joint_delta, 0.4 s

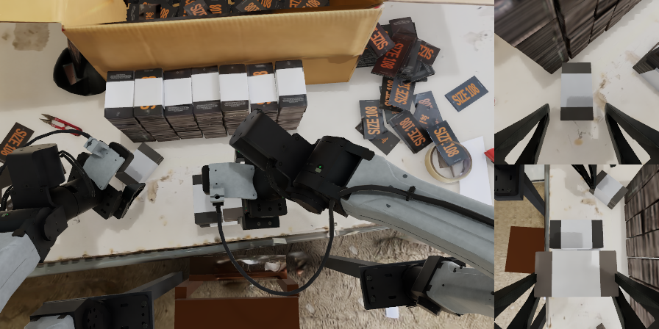R joints 51 94 66 -38 -18 -35, 198 12 116, 0 49 -87, 100 -1 -1, 89. L joints -1 74 28 -16 23 36, 268 242 49, 43 -39 -81, -67 -74 0, 79. Camera 115 10 707, 22 -2 -97, -11 -99 0

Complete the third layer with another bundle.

R500500500504504500486 L501500503506509498501
